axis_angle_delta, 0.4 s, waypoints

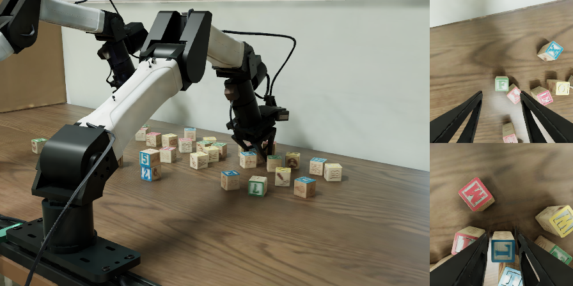R 597 -164 18, 37 -10 -92, -25 -97 1, 42. L 587 219 79, 37 -8 -92, -20 -98 1, 60. Camera -368 -766 341, 77 59 -25, 61 -79 1

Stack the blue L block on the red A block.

right position: 0.0 -0.1 0.3; rotation: -0.93 -0.36 0.00 0.3; gripper: 1.9
left position: 1.6 -0.2 -1.4; rotation: -0.11 -0.99 0.00 1.8; gripper: 4.6
